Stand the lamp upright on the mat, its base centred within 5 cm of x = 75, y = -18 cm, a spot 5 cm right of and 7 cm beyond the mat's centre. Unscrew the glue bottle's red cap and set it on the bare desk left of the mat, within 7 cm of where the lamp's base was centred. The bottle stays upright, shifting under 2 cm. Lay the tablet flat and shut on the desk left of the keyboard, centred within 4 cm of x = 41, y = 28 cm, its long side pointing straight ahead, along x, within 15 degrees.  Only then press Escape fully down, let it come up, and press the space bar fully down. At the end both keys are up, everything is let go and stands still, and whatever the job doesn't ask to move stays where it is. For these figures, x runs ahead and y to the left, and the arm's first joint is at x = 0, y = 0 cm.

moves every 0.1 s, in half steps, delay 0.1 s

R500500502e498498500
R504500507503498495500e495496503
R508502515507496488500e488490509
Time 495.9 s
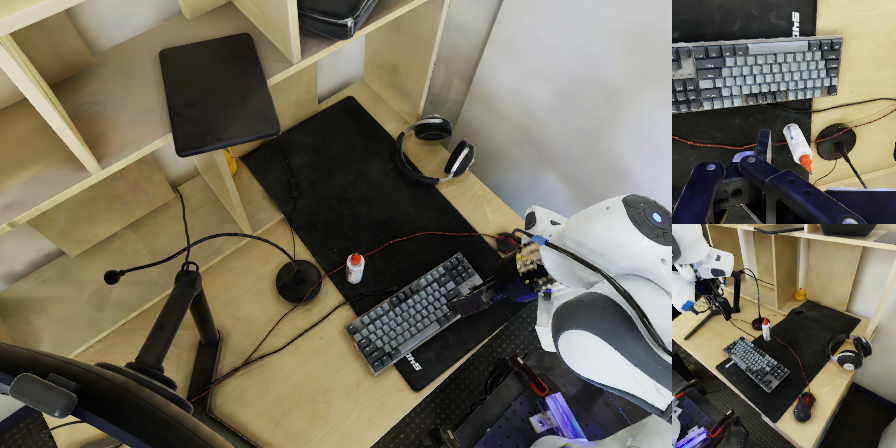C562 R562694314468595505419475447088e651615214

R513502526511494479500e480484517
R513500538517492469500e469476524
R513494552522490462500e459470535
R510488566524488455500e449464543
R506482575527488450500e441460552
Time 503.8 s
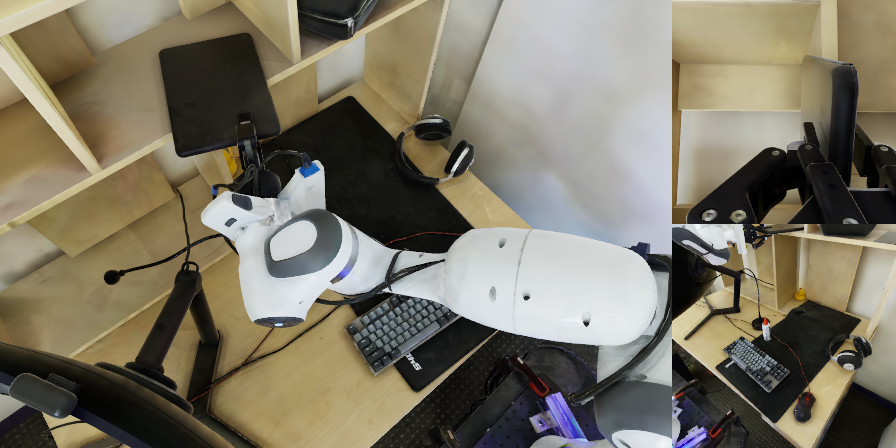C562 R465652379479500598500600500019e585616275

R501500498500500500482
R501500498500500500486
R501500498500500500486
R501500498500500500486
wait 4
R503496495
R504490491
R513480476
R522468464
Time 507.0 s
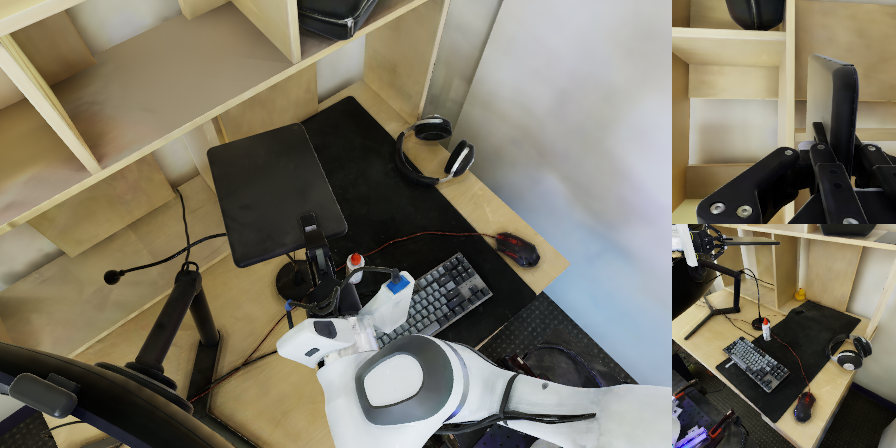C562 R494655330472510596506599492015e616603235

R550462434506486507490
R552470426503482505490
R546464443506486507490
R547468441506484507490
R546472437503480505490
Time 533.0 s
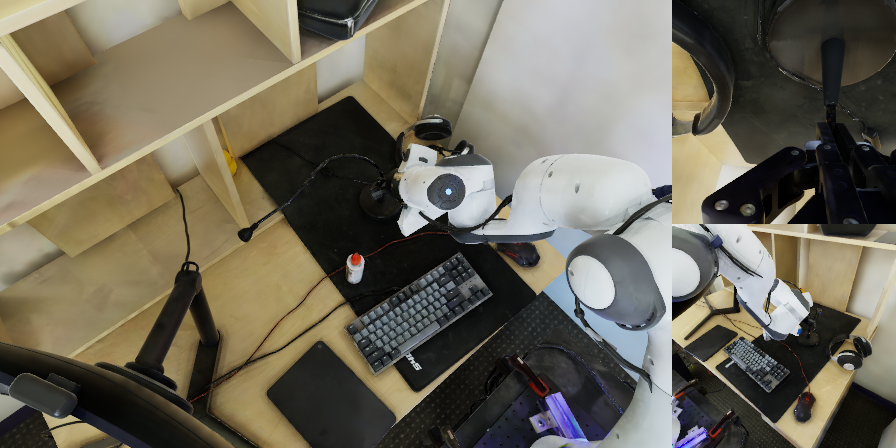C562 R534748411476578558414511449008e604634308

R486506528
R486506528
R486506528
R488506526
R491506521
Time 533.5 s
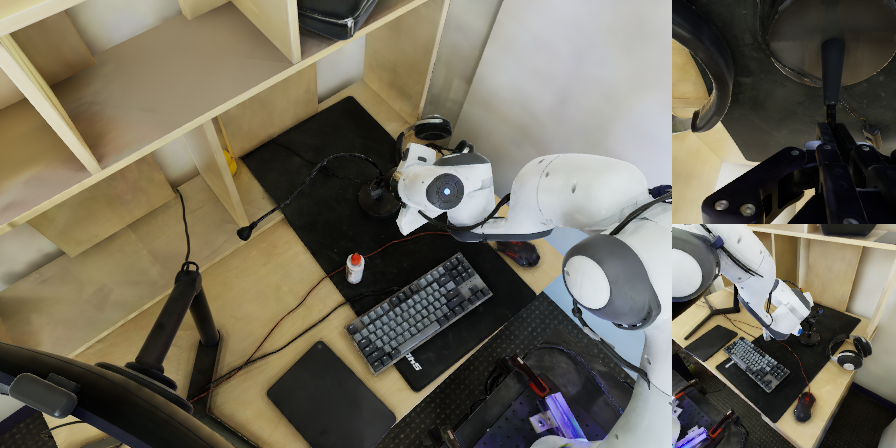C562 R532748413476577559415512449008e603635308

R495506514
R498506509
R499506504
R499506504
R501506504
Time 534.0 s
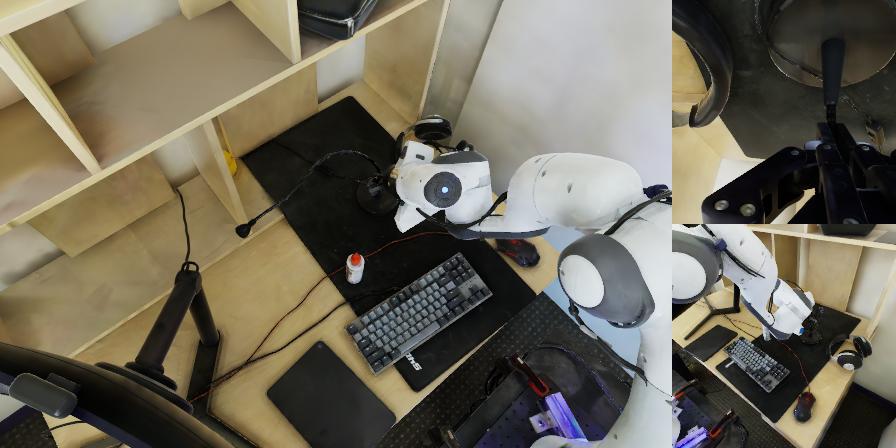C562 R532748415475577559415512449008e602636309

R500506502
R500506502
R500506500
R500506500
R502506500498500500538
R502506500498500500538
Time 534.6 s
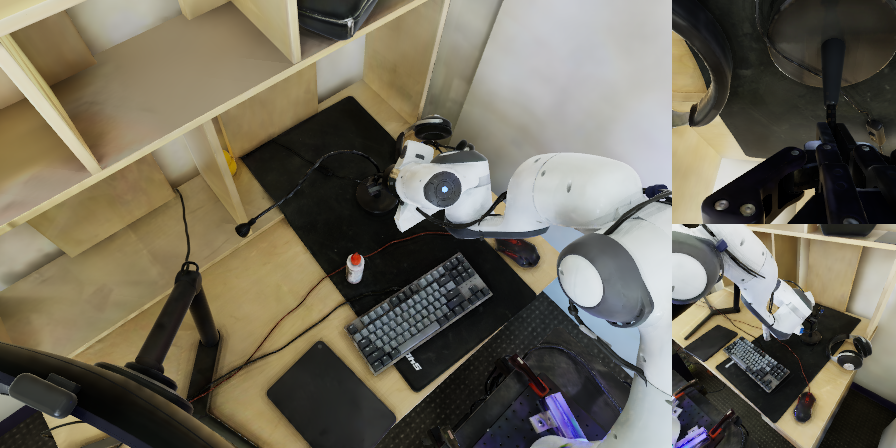C562 R532748415475577559414512449010e602636309

R502506500498500500536
R502502500500500500526
R502496500500500500517
R502492500500500500508
R501492498
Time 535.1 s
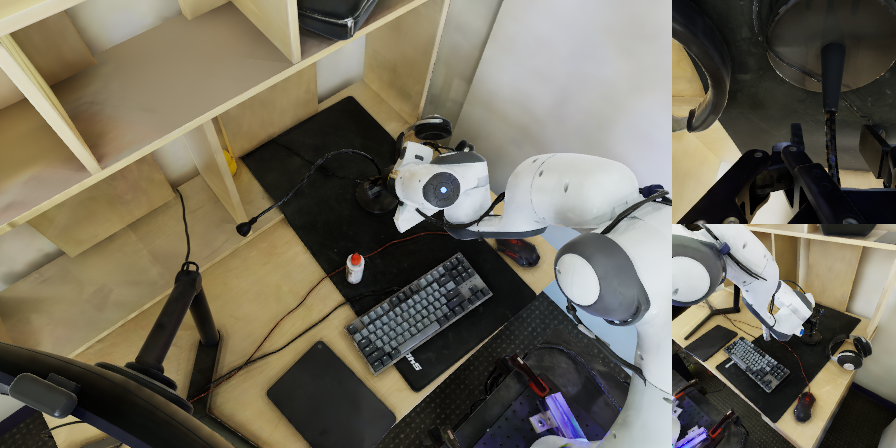C562 R532750415475577559414511450046e602637310

R501494498
R503494495
R503496495
R503496495
R503496495
R503496495
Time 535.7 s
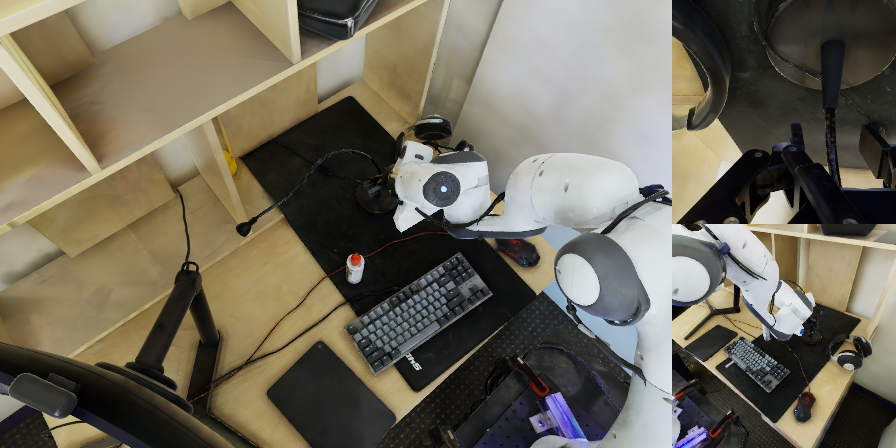C562 R531749415475577559414511450046e602637310

R506492490
R508488484
R513472470
R519456458
R523442443498504499500
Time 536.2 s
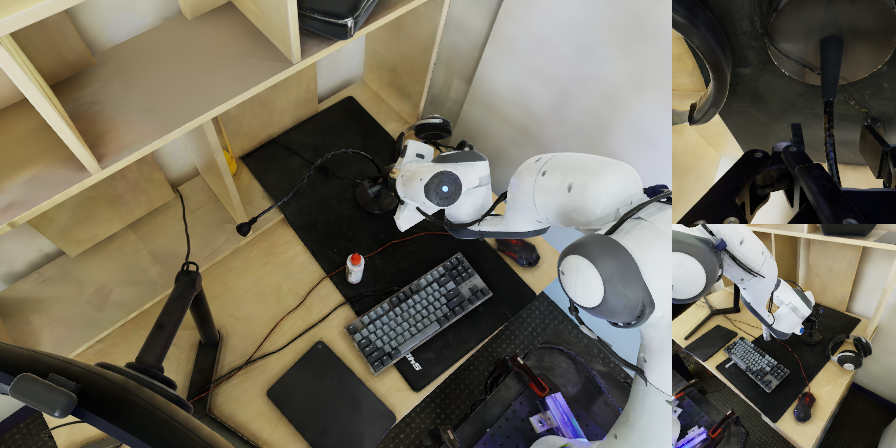C562 R532746414475577559415511449046e603634307

R525432432496506499500
R518436421489514498500
R514444416485522498500
R507460412479534497500
R500472409474540496500
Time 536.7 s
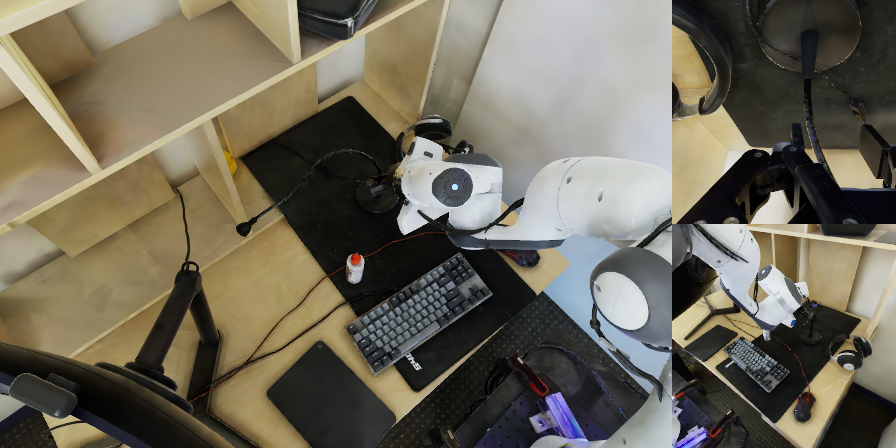C562 R532734404477579557410505457046e605623298

R495480411472544495500
R493482413470546495500
R494480417470548495500
R493480419470548497500
R491478422470548497500
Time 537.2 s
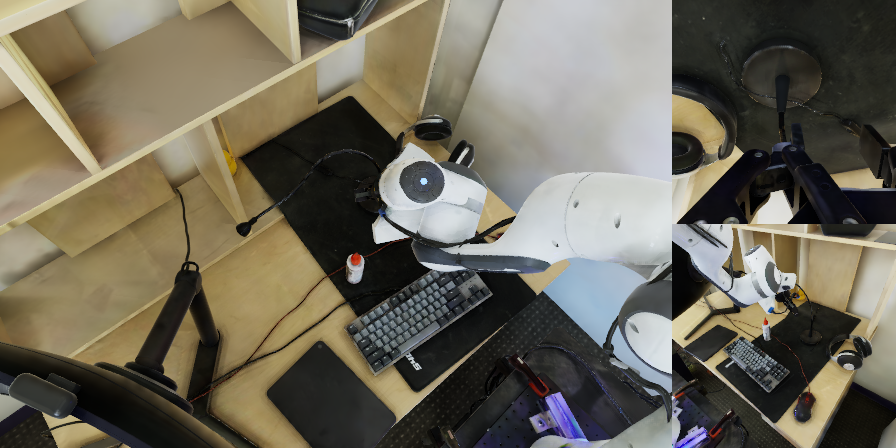C562 R527729388492589545401499484046e604616288

R487478423471550499500
R483478424471552499500
R476476428473552498500
R472482429471552501500
R468488428470552503500
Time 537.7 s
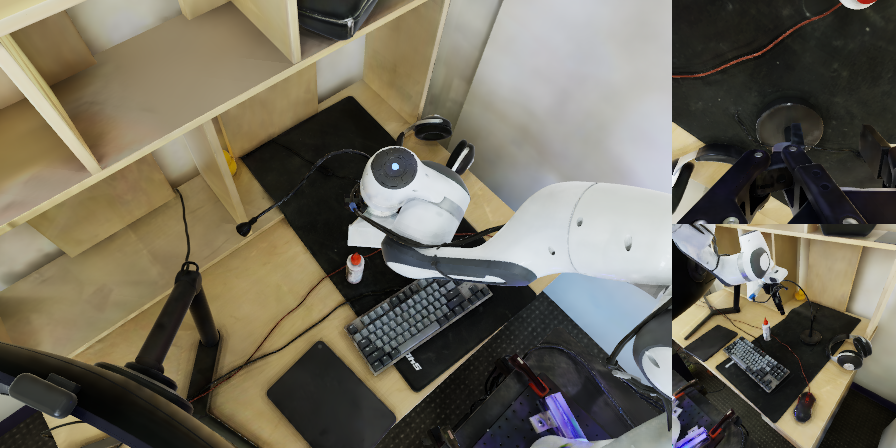C562 R524726373501596527401498513046e603614283

R478492452478538501500
R479500458478532501500
R480506460480530501500
R477508458478528503500
R478508468482524502500
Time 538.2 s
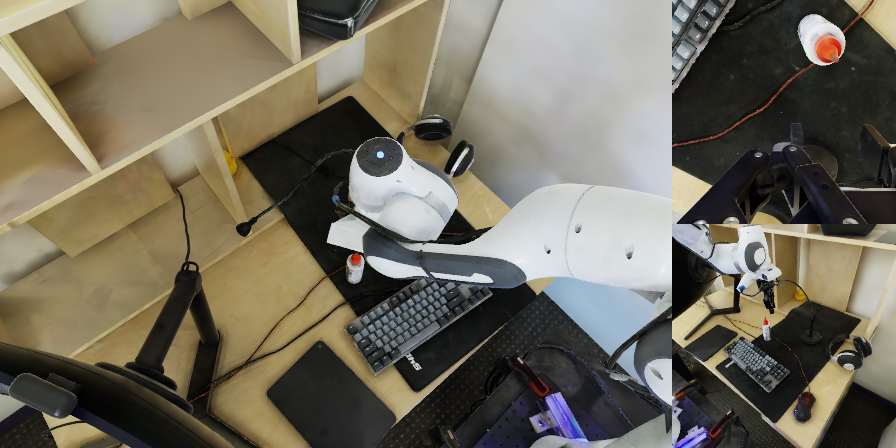C562 R520726363502599513405497532046e601613282

R479508472484520502500
R480510478486518501500
R483510480485518499500
R483510481487516499500
R483508481487516499500
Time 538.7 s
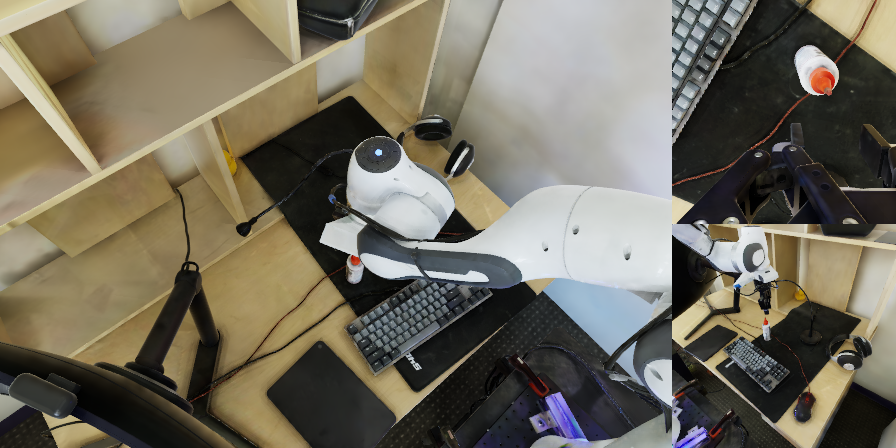C562 R519728359500600507408497539046e601614282

R485504487489512498500
R485504487489512498500
R483504488490514500500
R485504489492512500500
R486502493493510498500
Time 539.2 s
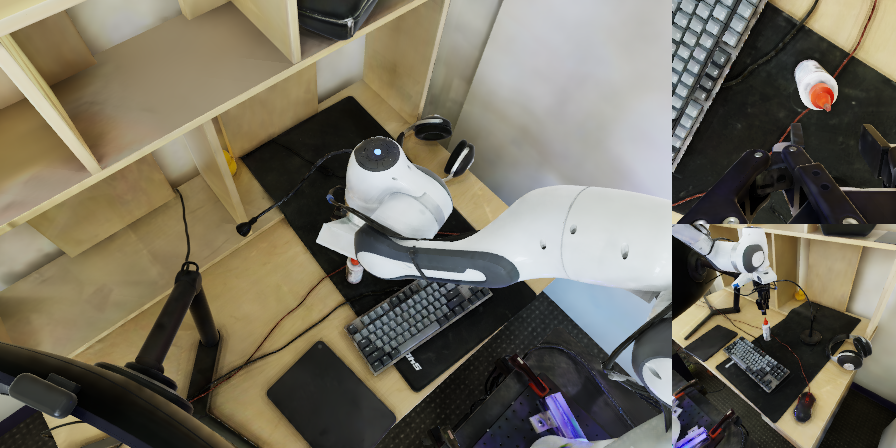C562 R517729356499600503410498543046e601614283

R489502497493508498500
R491502498493508498500
R491502498495506497500
R492500500495506497500
R492500500495506497500
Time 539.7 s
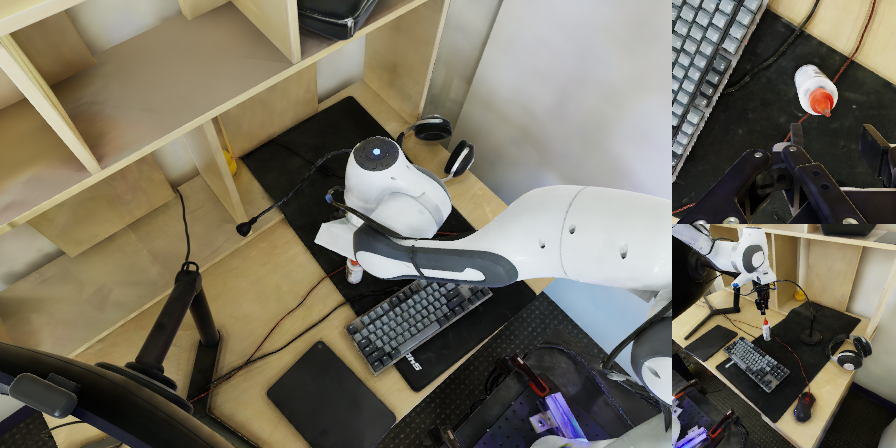C562 R517729355499600501411499545046e601614283

R495500503
R497502505
R499502504
hold
hold
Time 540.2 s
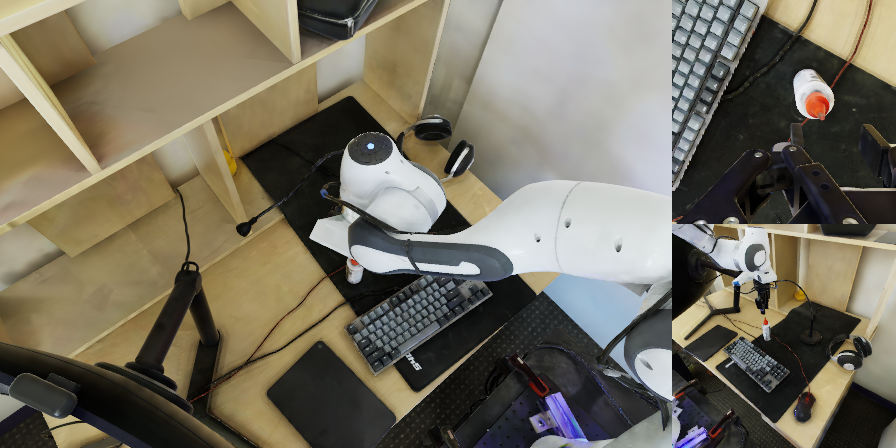C562 R515729356500600499412500547046e600616285

R504498501
R504498501
R504498501
R504498499
R504498499
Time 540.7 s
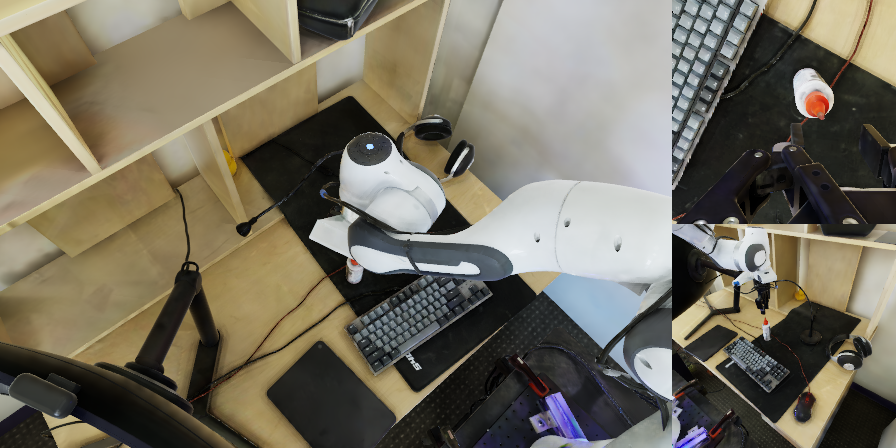C562 R516729356500600500412500547046e600616285

hold
hold
hold
hold
hold
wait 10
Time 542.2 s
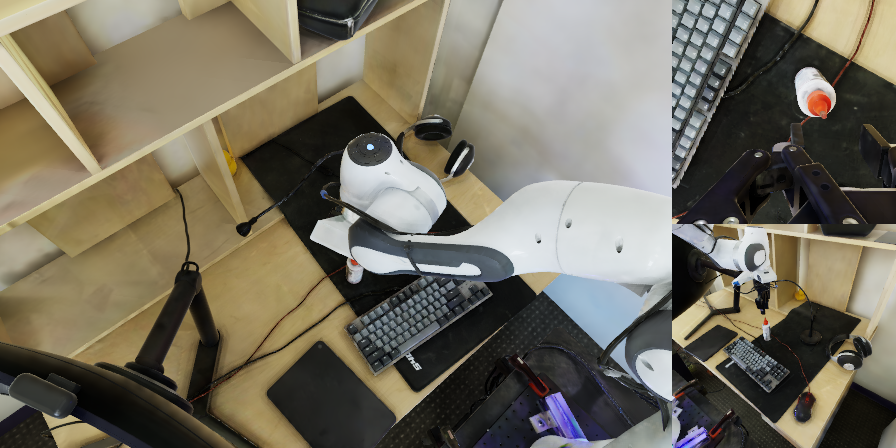C562 R516729355501600500412501547046e600615285

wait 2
R498508500
R498516499
R497534497
R495552497
R490564500
R487570505
R485564508
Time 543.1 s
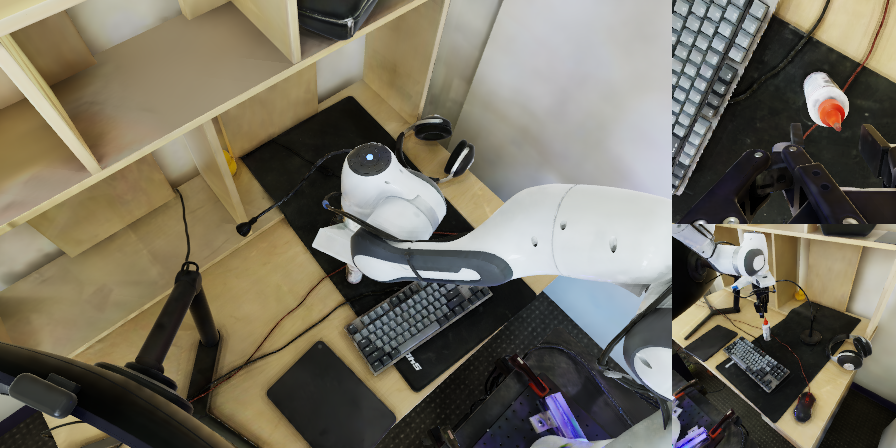C562 R518735353502600499412502547046e600616286

R484558510
R482548511
R482540511
R482536511
R484534510
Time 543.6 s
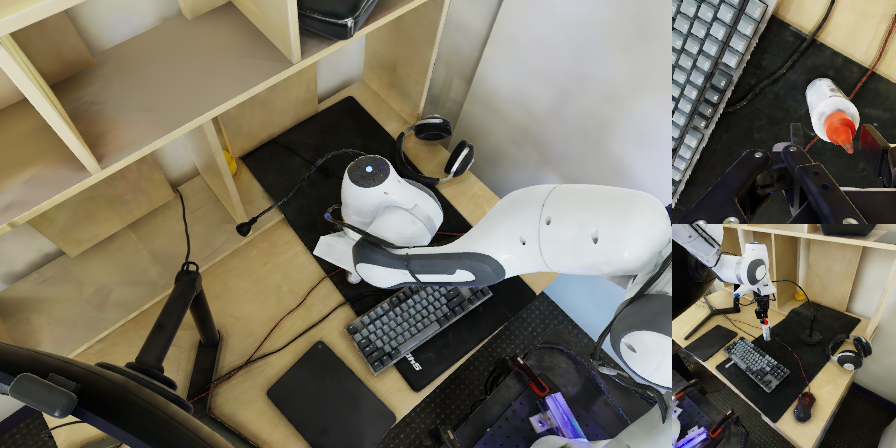C562 R518742353502600499412502547046e599619290

R484528510
R484530510
R484530510
R486528510
R486524510
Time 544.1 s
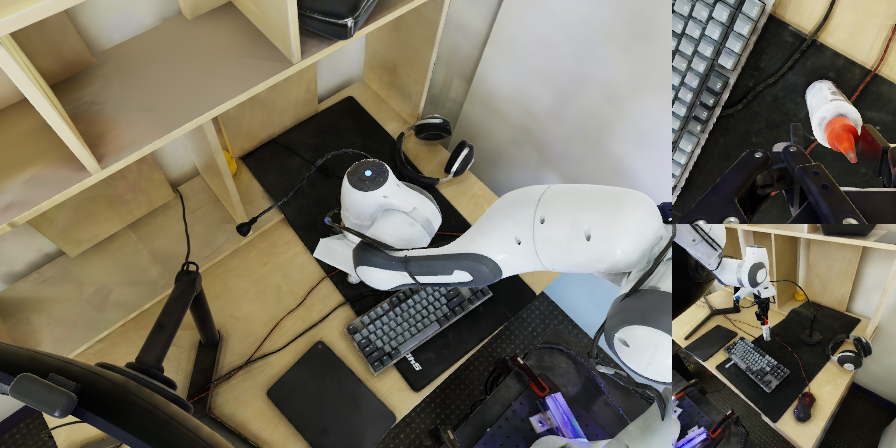C562 R517745353502600499412502547046e598620291

R486520510
R486516510
R484516510
R487514507
R491510506
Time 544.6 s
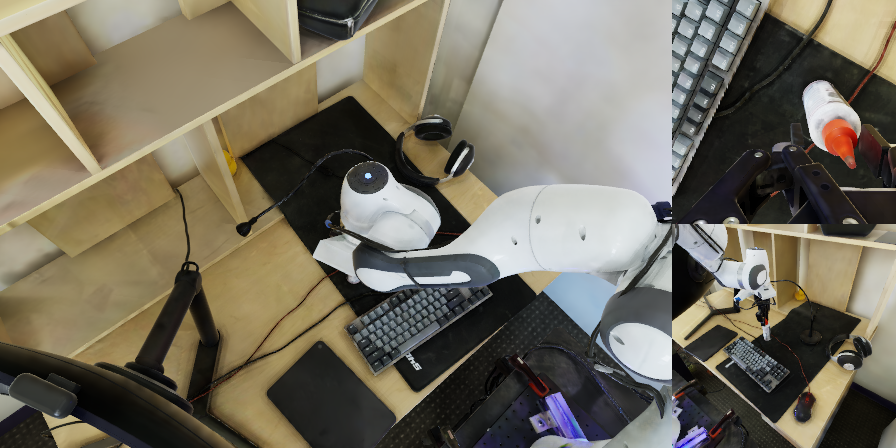C562 R517746354501600500412501547046e598620291

R493504506
R496498507
R495496505
R497496505
hold
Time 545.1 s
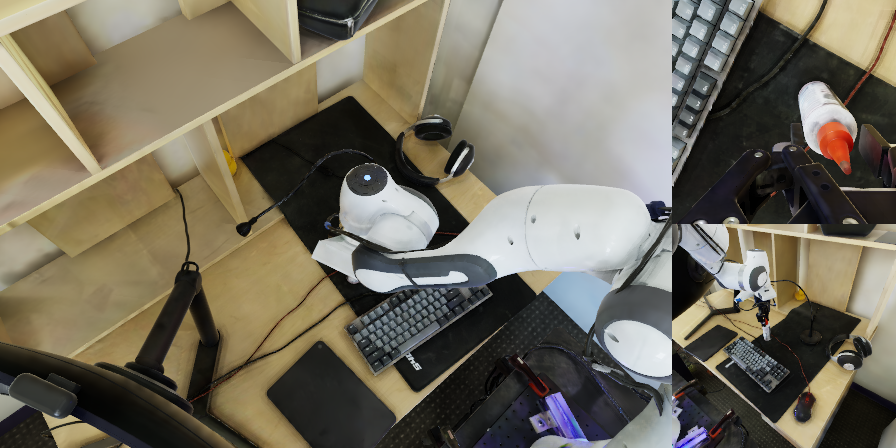C562 R516747355500600500412500547046e597621292

hold
hold
hold
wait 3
R501500498500498500460
R501500498500498500460
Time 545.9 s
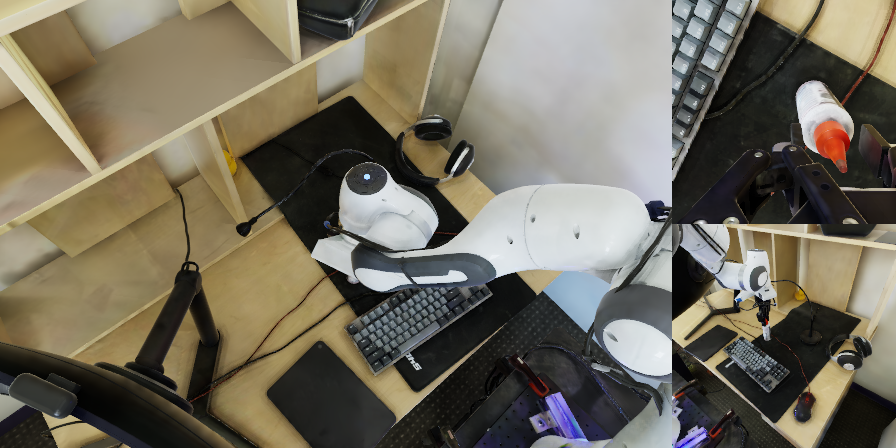C562 R515747355500600500412500547043e597621292

R501500498500498500460
R501500498500500500468
R501500498500500500476
R501500498500500500476
R501500498500500500476
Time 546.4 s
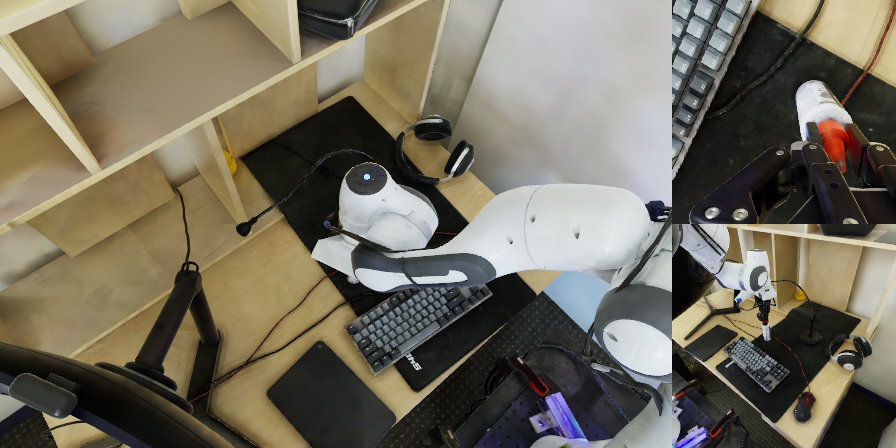C562 R515747355500600500412500547024e597621292

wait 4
R501504498
R501508498
R501508498500486500490
R501508498500474500490
R501508498500450500490
R501508498498432500490
R503508497498412500490
R504508499496400501490
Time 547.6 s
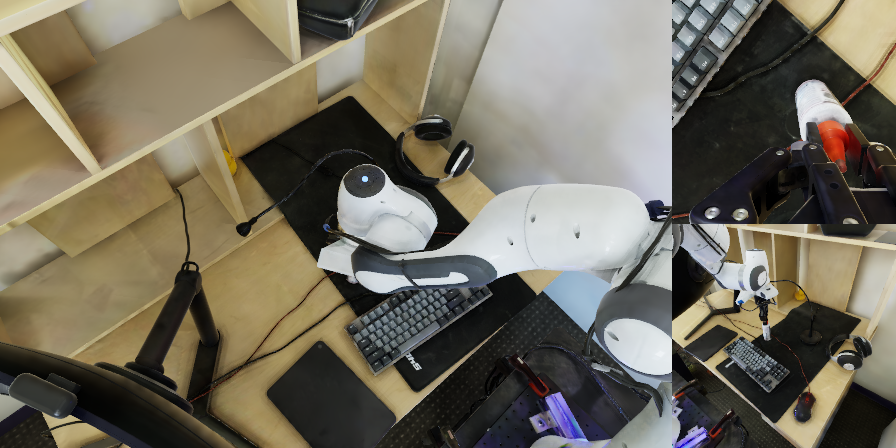C562 R515747355500600502401500517024e598622293

R503508497496394501490
R503508497496392501490
R503508497496398501490
R503508497496406499490
R501508498496422499490
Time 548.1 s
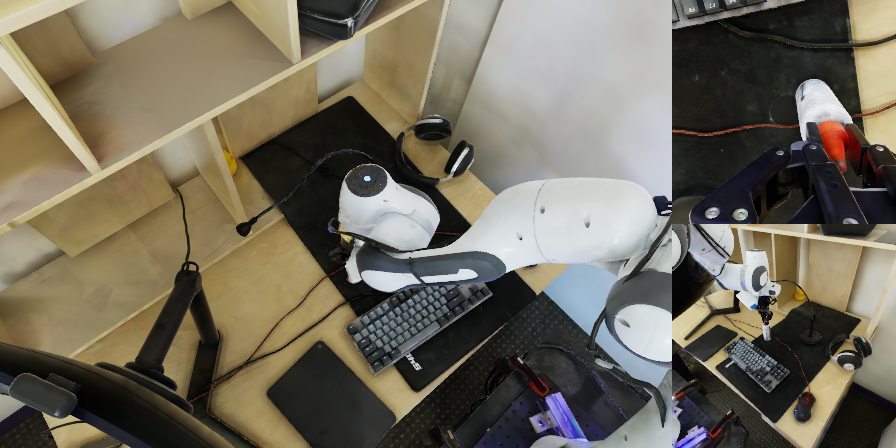C562 R516747355500600501412501453024e601623296

R501508498496434501490
R500508498496456501490
R500508500496476501490
R500508500496488501490
R502508500496492499490
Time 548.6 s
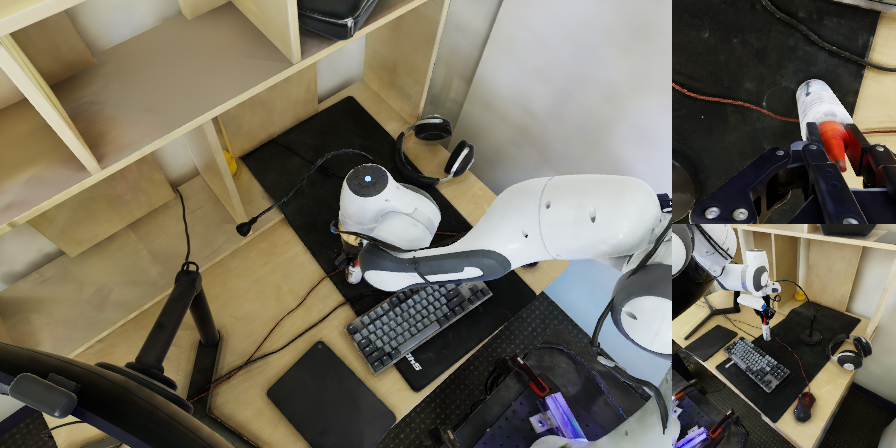C562 R516747355500600501427501432024e603623297

R502498500496494499490
R502488500
R500472500
R499456502
R497444503
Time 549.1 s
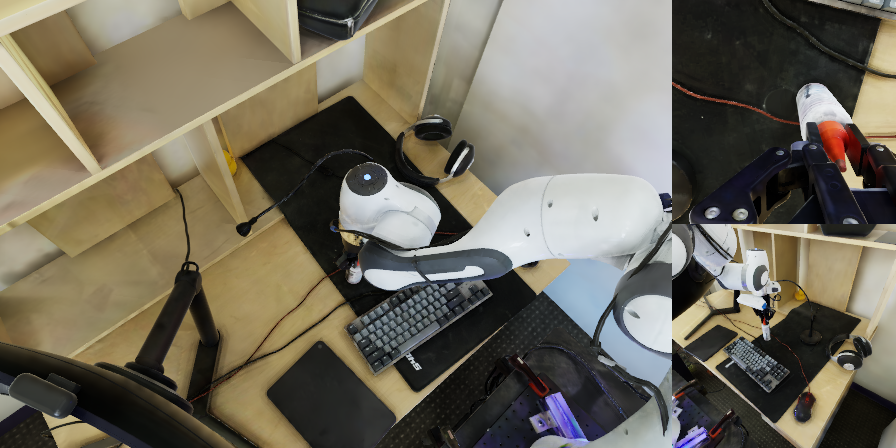C562 R516746354501600500429501430024e604623297

R497438503
R500448500
R502462500
R503474497
R503480497
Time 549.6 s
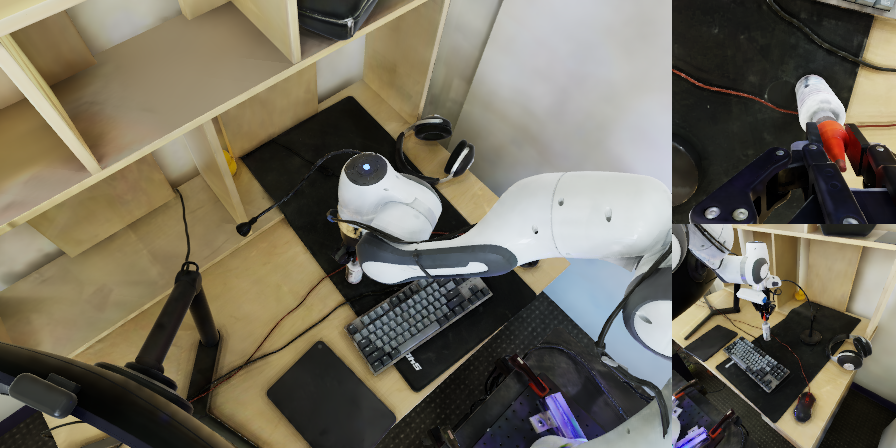C562 R516740355501600501429501430024e605622296

R501482498
R501482498
R501484498
R502486500
R502492500
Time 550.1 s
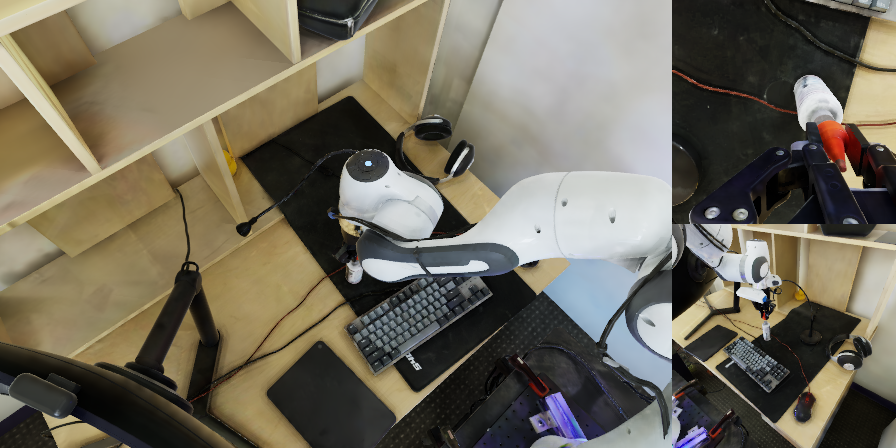C562 R516738355500600499429500430024e605621295

hold
hold
R500504498
R500504498
R500504498
R500504498
R500504498
R500504498
R500504498
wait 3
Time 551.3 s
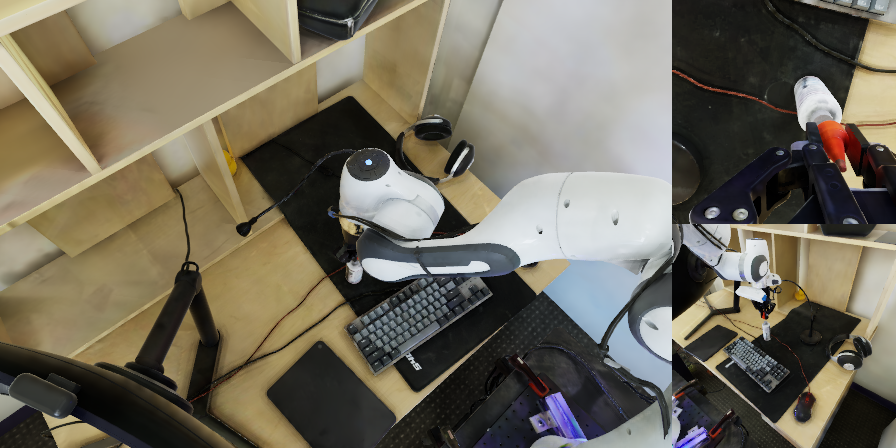C562 R516738355500600499429500430024e604621294

hold
R490502500500504502490
R481502498500508502490
R455504493500522502490
R431506486500532502490
R408512486502538501490
R398518488502542500490
R415520496502534500490
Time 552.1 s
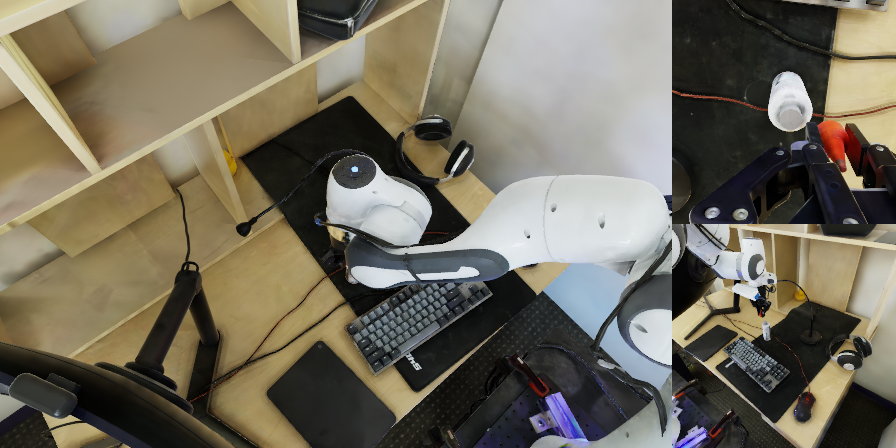C562 R506739350499600499418499442024e600623295

R420534503501530498490
R424546508501526498490
R433546512503522495490
R433560510503516495490
R434568508503510495490
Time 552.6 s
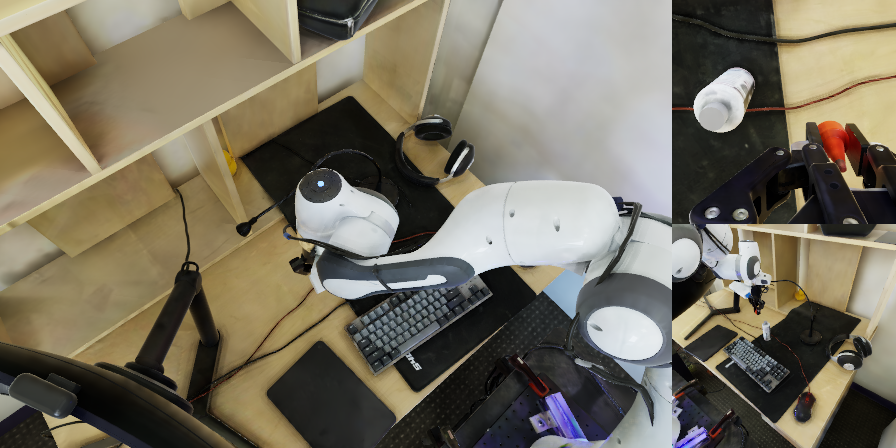C562 R493745347498600498411497454024e591630299

R436572507503508495490
R438580509503506497490
R443586512505506497490
R450578514505504497490
R459574516506504499490
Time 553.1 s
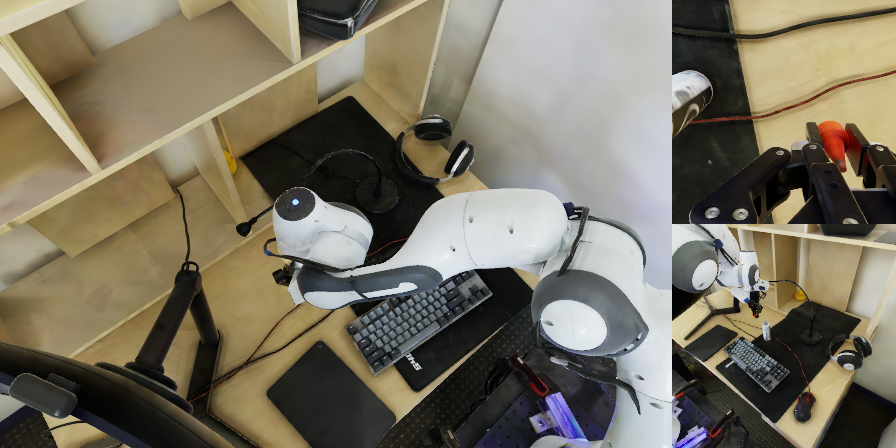C562 R484758344500600497410499455024e583639303

R465566519506504501490
R472558521506504501490
R479542522506504501490
R481536521509504502490
R482534519509504502490
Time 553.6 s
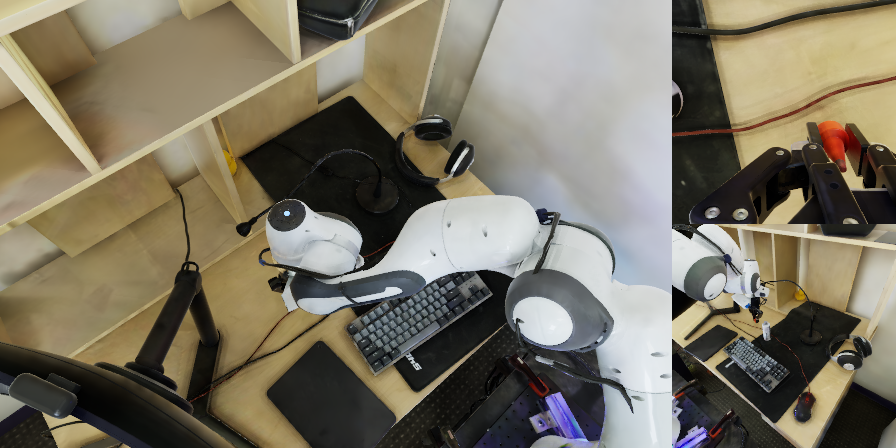C562 R482766344500600496410499456024e580646305

R484532518509504502490
R485528516508502500490
R485528516508502500490
R483528516508502500490
R484524518509504502490
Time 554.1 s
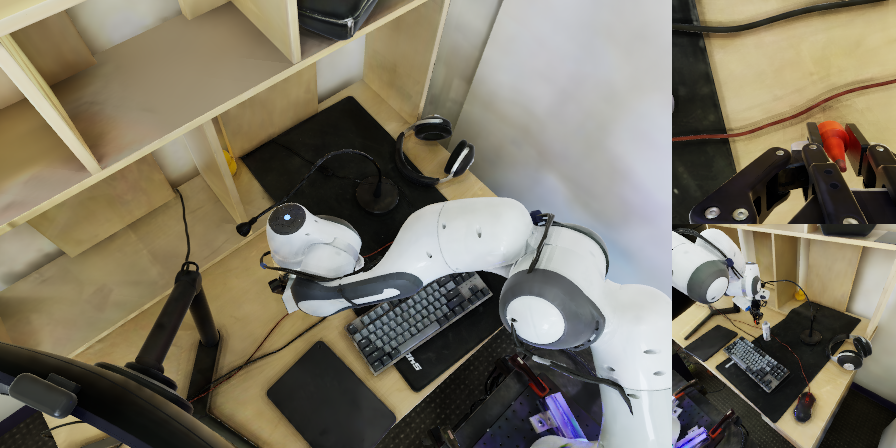C562 R482770344501600497410499456024e579648306

R484522518509504502490
R486522518509504502490
R487520515508502500490
R487520515506502501490
R485516516506502501490
